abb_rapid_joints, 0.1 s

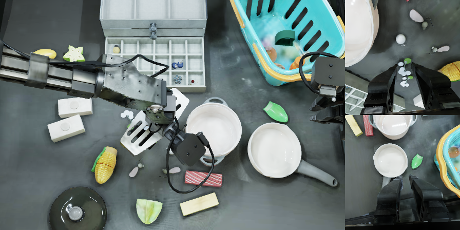R joints -6 -51 59 -2 54 4, 23 -273 146, 7 45 -89, 99 -16 0, 11. L joints 2 27 3 1 63 43, 23 34 27, 1 4 -100, -74 67 3, 24. Camera -254 -2 850, 36 -1 -93, 0 -100 1
T_ROB_R: MoveAbsJ [-6.3,-50.8,59.0,-1.6,53.9,4.4], vmax, fine, tool0;
T_ROB_R: g_MoveTo 11.1;
T_ROB_L: MoveAbsJ [2.3,26.7,2.6,0.7,62.7,43.2], vmax, fine, tool0;
T_ROB_L: g_MoveTo 24.3;

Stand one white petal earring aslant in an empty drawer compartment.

T_ROB_R: g_MoveTo 10.6;
T_ROB_L: MoveAbsJ [2.4,25.3,2.1,0.6,62.6,43.3], vmax, fine, tool0;
T_ROB_L: g_MoveTo 0.0;
